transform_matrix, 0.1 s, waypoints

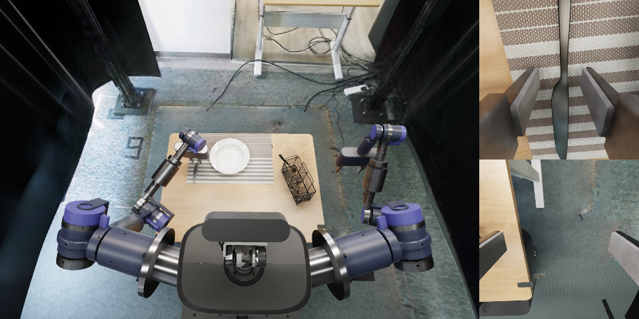R 409 -486 166, -3 -2 -100, -2 -100 2, 90. L 526 236 27, 11 -2 -99, -12 -99 0, 35. Camera -130 15 1315, 46 0 -89, 1 -100 1
right matrix: 0.999 -0.024 -0.027 0.409 -0.024 -0.999 -0.024 -0.486 -0.027 0.024 -0.999 0.166; gripper: 0.090
left matrix: 0.988 -0.116 0.106 0.526 -0.115 -0.993 -0.017 0.236 0.108 0.005 -0.994 0.027; gripper: 0.035

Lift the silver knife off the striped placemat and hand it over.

right matrix: 0.999 -0.025 -0.027 0.409 -0.025 -0.999 -0.023 -0.488 -0.027 0.023 -0.999 0.168
left matrix: 0.989 -0.106 0.104 0.526 -0.106 -0.994 -0.010 0.236 0.105 -0.001 -0.995 0.023
